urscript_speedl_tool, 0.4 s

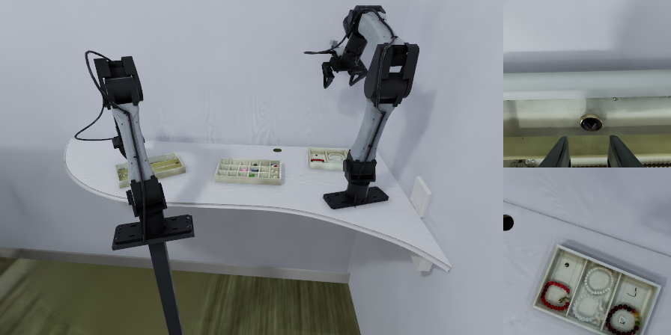R 306 261 1053, -12 88 45, 96 -1 26, 98. L -431 519 949, 1 100 0, 88 0 47, 23. Camera 561, 0 50 87, 100 0 0

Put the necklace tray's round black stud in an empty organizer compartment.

speedl(in_tool([0.000, 0.000, 0.000, 0.00, 0.00, 0.00]), a=5) # right
rq_move(0) # right
speedl(in_tool([0.001, -0.001, 0.036, 0.00, -0.01, 0.00]), a=5) # left
rq_move(194) # left
